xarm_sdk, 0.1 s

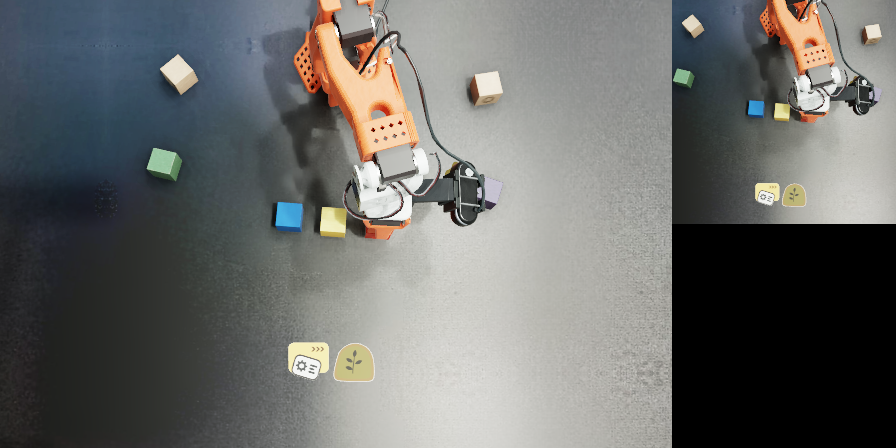R 195 70 53, 1 0 -100, -100 -1 -1, 28. Camera 353 28 705, -22 -2 -98, -8 100 0
arm.set_servo_cartesian([195.1, 69.5, 52.7, -179.4, 0.2, -89.4])
arm.set_gripper_position(209)

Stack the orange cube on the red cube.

arm.set_servo_cartesian([194.7, 66.7, 47.1, -179.5, 0.2, -89.8])
arm.set_gripper_position(150)
